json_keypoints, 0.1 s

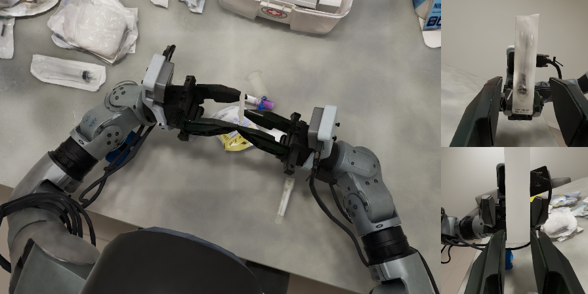R 236 7 156, 6 98 19, 93 1 -36, 18. L 241 25 181, 16 -91 39, -94 -2 34, 41. Camera 155 4 714, 7 5 -100, 31 -95 -2
{"right": {"points": [228.3, -110.7, 133.5, 218.1, 6.7, 163.4, 253.8, 7.1, 149.5]}, "left": {"points": [221.8, 133.5, 133.7, 212.3, 24.1, 191.1, 269.6, 25.3, 170.4]}}

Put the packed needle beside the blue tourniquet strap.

{"right": {"points": [228.5, -110.8, 133.3, 226.8, 6.7, 159.9, 245.4, 6.9, 152.6]}, "left": {"points": [221.2, 132.6, 133.7, 231.4, 23.7, 184.1, 250.2, 24.2, 177.3]}}
